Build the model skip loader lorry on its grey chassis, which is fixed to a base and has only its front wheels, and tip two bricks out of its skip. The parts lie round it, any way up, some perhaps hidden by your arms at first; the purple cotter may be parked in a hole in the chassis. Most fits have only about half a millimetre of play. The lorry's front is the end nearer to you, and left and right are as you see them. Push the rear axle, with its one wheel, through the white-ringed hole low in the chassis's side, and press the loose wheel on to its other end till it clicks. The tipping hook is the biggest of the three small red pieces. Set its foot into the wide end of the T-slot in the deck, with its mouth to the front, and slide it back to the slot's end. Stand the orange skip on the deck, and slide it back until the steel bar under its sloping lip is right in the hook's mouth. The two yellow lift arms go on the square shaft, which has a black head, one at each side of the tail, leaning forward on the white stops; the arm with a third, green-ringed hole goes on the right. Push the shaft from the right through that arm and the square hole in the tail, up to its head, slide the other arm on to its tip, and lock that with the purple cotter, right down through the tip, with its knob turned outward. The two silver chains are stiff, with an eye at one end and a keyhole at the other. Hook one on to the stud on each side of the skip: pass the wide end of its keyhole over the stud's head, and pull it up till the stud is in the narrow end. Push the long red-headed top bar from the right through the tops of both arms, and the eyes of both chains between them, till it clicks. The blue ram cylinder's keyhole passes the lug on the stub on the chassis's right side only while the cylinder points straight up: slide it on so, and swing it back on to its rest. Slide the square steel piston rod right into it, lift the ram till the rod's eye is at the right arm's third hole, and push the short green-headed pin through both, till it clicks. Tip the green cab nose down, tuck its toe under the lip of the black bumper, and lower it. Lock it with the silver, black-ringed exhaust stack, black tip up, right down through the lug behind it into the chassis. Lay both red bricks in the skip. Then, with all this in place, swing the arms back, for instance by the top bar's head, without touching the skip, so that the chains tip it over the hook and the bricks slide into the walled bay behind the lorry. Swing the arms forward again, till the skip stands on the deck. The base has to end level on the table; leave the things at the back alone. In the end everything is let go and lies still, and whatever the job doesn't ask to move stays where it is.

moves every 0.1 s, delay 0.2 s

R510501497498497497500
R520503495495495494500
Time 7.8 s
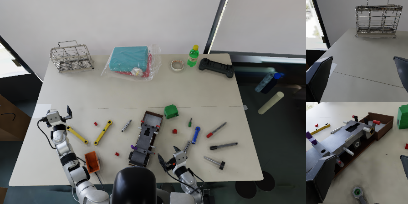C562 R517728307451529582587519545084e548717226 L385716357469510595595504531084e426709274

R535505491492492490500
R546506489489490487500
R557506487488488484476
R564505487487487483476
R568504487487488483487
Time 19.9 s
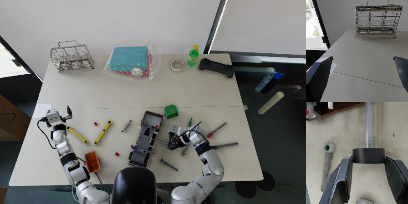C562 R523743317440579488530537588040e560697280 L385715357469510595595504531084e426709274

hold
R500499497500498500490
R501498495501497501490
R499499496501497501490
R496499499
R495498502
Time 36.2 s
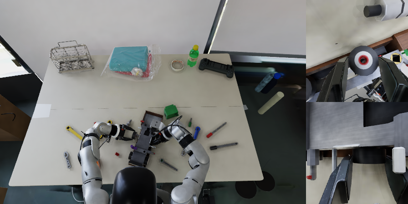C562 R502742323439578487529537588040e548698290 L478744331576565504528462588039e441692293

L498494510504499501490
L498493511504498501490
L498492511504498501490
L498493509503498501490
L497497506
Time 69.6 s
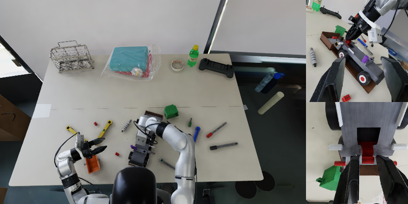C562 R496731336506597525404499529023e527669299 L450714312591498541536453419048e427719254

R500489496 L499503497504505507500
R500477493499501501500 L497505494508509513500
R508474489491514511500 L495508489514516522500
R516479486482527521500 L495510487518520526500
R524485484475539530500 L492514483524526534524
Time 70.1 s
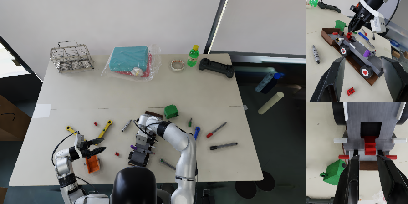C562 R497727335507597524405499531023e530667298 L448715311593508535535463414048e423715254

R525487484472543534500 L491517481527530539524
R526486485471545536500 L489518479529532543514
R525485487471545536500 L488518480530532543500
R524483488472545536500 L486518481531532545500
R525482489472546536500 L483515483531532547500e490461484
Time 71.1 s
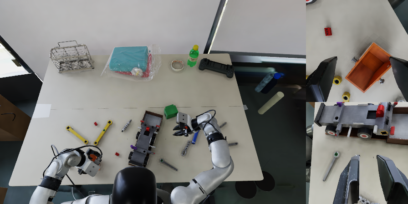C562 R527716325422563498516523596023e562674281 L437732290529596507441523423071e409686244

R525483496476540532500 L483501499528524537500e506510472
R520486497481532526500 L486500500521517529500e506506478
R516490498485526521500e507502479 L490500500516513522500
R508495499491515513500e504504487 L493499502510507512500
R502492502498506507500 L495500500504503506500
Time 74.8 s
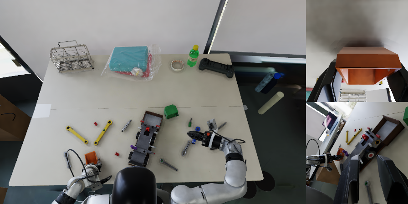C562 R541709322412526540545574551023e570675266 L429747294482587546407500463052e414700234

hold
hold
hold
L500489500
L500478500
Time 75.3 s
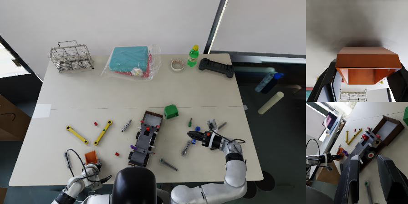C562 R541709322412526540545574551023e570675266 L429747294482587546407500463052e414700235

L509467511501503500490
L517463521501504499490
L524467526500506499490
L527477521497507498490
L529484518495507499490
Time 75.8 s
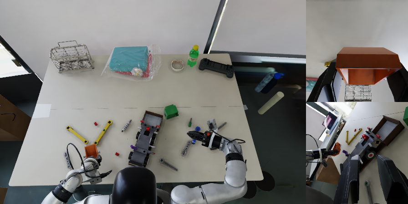C562 R541709322412526540545574551023e570675266 L432734301483585550405500468052e411695243

L528487517495507500490e506489543
L531489517494509500490e511492544
L532490517494509501490
L541491519494512500490
L546489521496514502490
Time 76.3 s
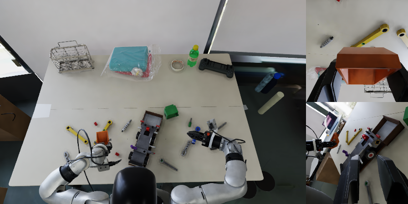C562 R541709322412526540545574551023e570675266 L446722313492585552402501483052e413690264

L553492519497517503490
L559497515497518503490
L560506507497519502490
L558509503499518502490
L548517497500515501490e531497518
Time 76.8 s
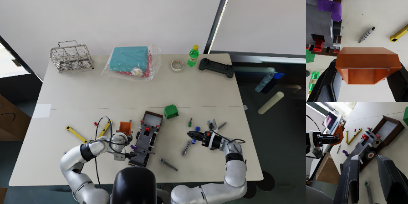C562 R541709322412526540545574551023e570675266 L471718322505587549400501510052e426688285

L540521493502512501490e524497512
L521525495502505501490
L513526498502503500490
L504514503503500500490
L504502504504501499490e501497501
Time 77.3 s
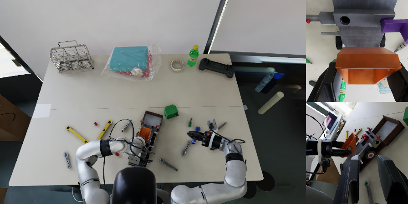C562 R541709322412526540545574551023e570675266 L489729319513589544404500529052e438690292

L503495505504500499490e501493502
L504494504503500499490
L504495504
L504494504
L502495504
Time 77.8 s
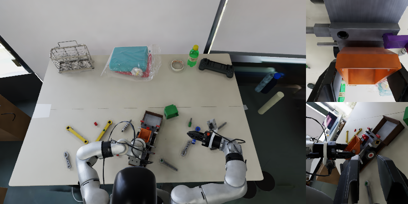C562 R541709322412526540545574551023e570675266 L489732319513589545404500529052e438691292

L502496503
L501498502
L501498501
hold
hold
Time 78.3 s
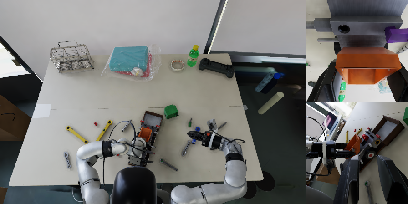C562 R541709322412526540545574551023e570675266 L490731319513588546404499529052e438690292

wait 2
L501503501
L501506501
L500506502
L499506500
L499505499e498496500
L499504499e498496500
L498503499
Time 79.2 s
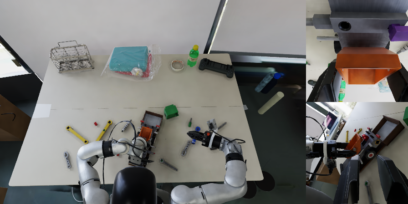C562 R541709322412526540545574551023e570675266 L490731320514587547404500529052e438691293

L499503498
L499502498
L499502498
L500501499
L500501499
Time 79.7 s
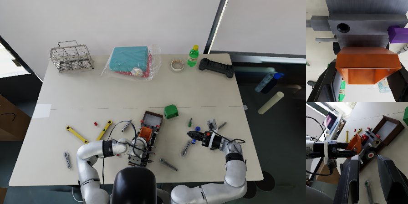C562 R541709322412526540545574551023e570675266 L490732320513587547404499529052e438690293

hold
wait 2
L501499502501500499490
L502499504
L501500505
L499500505
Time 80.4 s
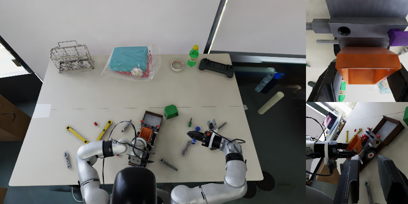C562 R541709322412526540545574551023e570675266 L490732320514587546404500529052e438690293

L498500504e499492501
L498500503e500491501
L500500501
L502501499
L503500499
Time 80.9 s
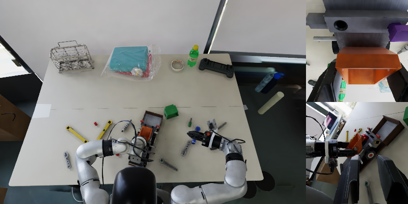C562 R541709322412526540545574551023e570675266 L490732322515587548404500529052e438688293

L503499499
L502499500
hold
L501499503e502492502
L500499505e501491502
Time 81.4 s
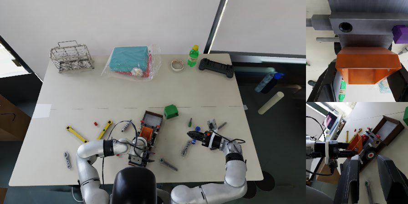C562 R541709322412526540545574551023e570675266 L491732321514587547404500529052e439688293

L500500504
L500501502
hold
L500499502
hold
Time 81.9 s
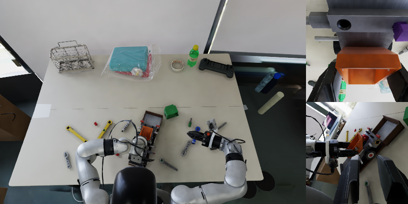C562 R541709322412526540545574551023e570675266 L491732322514587547404500529052e439686294

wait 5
L500500502
L501500503
L502500504
L502501504
L501501503
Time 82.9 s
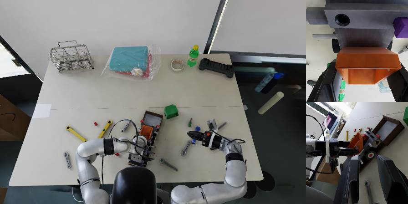C562 R541709322412526540545574551023e570675266 L491732323514587547404500529052e439685294

hold
hold
hold
hold
L500500500500501501515
L500500500500501501515
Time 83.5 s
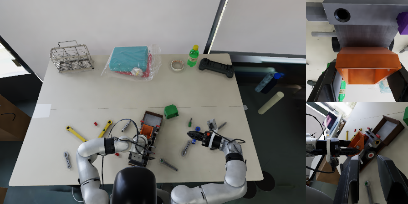C562 R541709322412526540545574551023e570675266 L491732324514587547404500529052e440685294

L500500500500501500513
hold
hold
hold
hold
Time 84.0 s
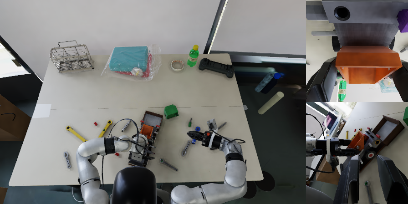C562 R541709322412526540545574551023e570675266 L492732324515587547405500530066e440685294

L498494496
L497487492
L496479487
L496474486
L490475488499499494500
L484478491498499489500
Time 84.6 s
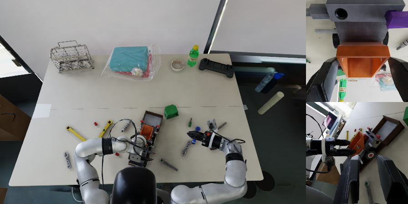C562 R541709322412526540545574551023e570675266 L490728321514587548405499530066e437683293

L480482495497498484466
L481486496496500481466e463492472
L482488498496500478479
L482490499496500477500
L483491500496500476500
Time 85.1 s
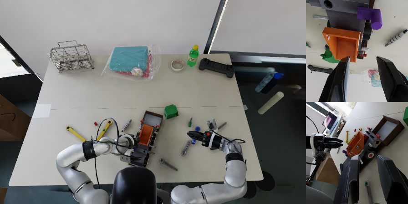C562 R541709322412526540545574551023e570675266 L480720320528584547405518524035e424679284

L482491503497500476500
L480491506498498474500
L479491506498498473500
L476490508498497470500
L473489510497497467500
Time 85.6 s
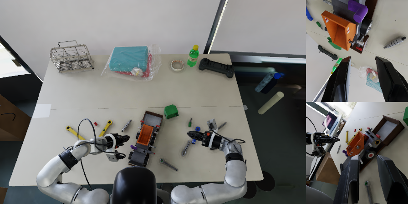C562 R541709322412526540545574551023e570675266 L470718320555571544417553519033e413677268

L465488513497495461500
L459488514497492456500
L455492514496489455500
L455493513495487454500
L457496512493486452500
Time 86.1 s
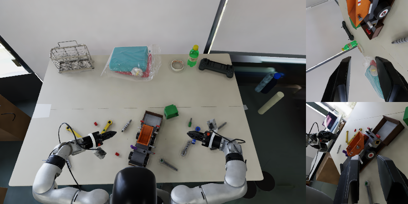C562 R541709322412526540545574551023e570675266 L457714324582531548459590512033e412680263

L459498511490485450500
L464500512489483451500
L466499513488481452500
L472498512491483463500
L477498511494485473500
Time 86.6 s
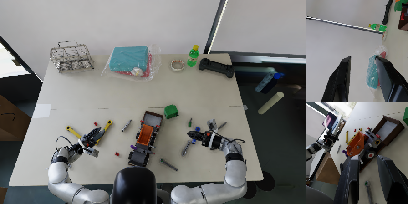C562 R541709322412526540545574551023e570675266 L444714328573476564531595500033e416695269

L479499509495486479500
L481501508494487481500
L479502508493487479500
L479503508492487477500e500512487
L479507507489486473500e497510484
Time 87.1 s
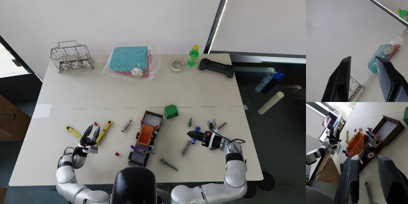C562 R541709322412526540545574551023e570675266 L435714333544458580566575503033e419703269

L476504508488484469500
L479504509487483469500
L482509508485484470500
L486512507483485472500
L487514507481485474500
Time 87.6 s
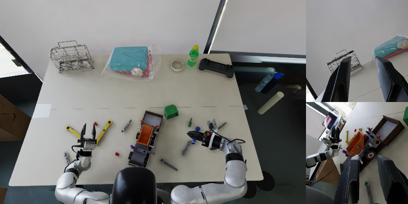C562 R541709322412526540545574551023e570675266 L427715336507460591590543512033e418706263

L488516506480484475500
L489517506479484476500
L492517505479485478500
L493518505478486479500
L495518504477486479500
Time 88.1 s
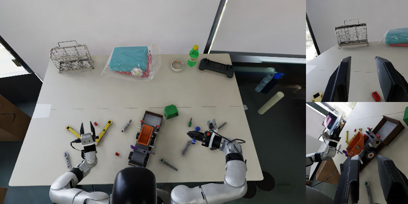C562 R541709322412526540545574551023e570675266 L421719339473487595595511528033e415701263

L496519504476486480500
L498521503473487480500
L500522504471487480500
L504526504464487478500
L508530505459488476500e518508525
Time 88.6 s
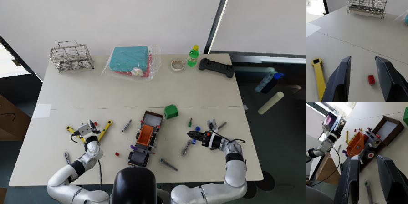C562 R541709322412526540545574551023e570675266 L419726342456529585588494548033e415696267

L511530503460491479500e526522526
L511525502466494482500
L505513501476496489500
L506511500483498492500
L503507498490499496500
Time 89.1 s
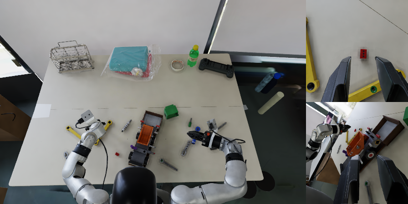C562 R541709322412526540545574551023e570675266 L425737346463579550578496563033e424700279

L501502499496500499500
hold
L502498501
L502498501
L502498501
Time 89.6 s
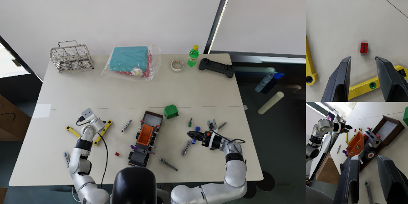C562 R541709322412526540545574551023e570675266 L426740345467586539576500565033e428700283

L502498501
L501498501
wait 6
L498507503500502500500
L497513505500503500500
L495516505499503500500
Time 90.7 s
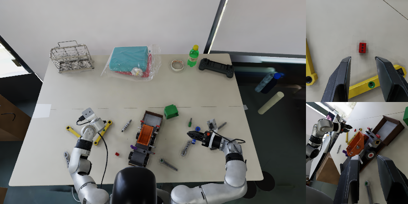C562 R541709322412526540545574551023e570675266 L427739345468586540577499564033e429700283

L496515504
L496512504499502500500e509507503
L497509502e508508502
L496507502
L493507502
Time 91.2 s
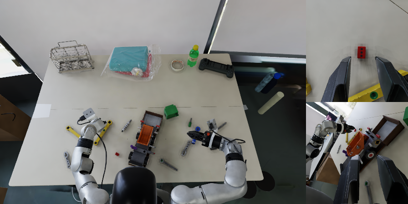C562 R541709322412526540545574551023e570675266 L426745347470586541580499560033e430700284

L496509502
L497509503
L498507502
L499504501500500501467
L499502500500500501467
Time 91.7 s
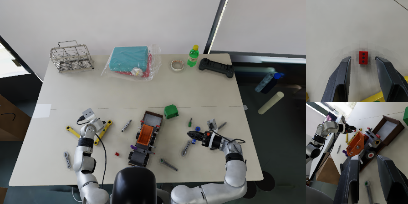C562 R541709322412526540545574551023e570675266 L424747348470586540579499561033e432701285

L500501500500500500481
L501502500500501500490
L501502500500501500490
L500502500500500501490
hold
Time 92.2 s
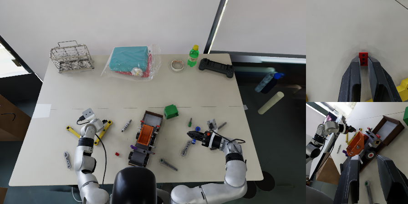C562 R541709322412526540545574551023e570675266 L424748349470586540579499561011e433701286

hold
L501502499
L500501499
hold
L501501499
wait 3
L501490499
L501479499500501499490
L514467495500515499490
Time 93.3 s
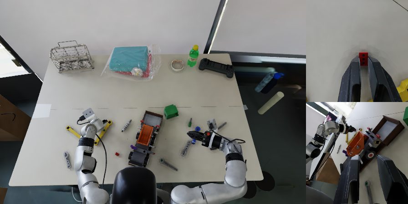C562 R541709322412526540545574551023e570675266 L424748349469586541580500561011e432700286

L526460492501527499490
L543461488502542499490e490500493
L551467485502549499490e495499497
L550470484502551500490
L546472483502550501490
